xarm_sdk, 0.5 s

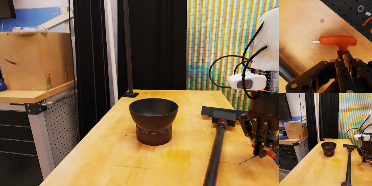R 245 81 43, -1 1 -100, -63 77 2, 11. Camera 431 545 335, 26 -92 -29, -96 -26 -4
arm.set_servo_cartesian([244.9, 80.6, 43.2, 179.1, -0.2, -140.6])
arm.set_gripper_position(108)

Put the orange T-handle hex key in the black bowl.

arm.set_servo_cartesian([332.7, 53.9, 149.5, 180.2, 3.1, -141.2])
arm.set_gripper_position(0)
